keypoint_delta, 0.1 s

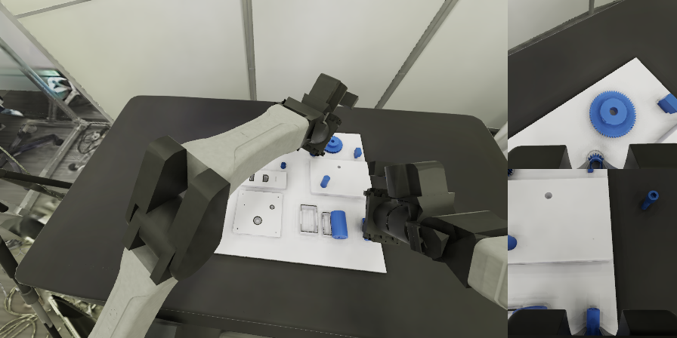R 235 491 140, 9 87 48, 99 -2 -16, 12. L 146 477 361, 43 75 51, 77 0 -64, 12. Camera 512, -4 84 53, 100 4 0

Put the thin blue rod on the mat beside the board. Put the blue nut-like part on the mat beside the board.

R501468510510498501488498504 L500470501492500508511500493
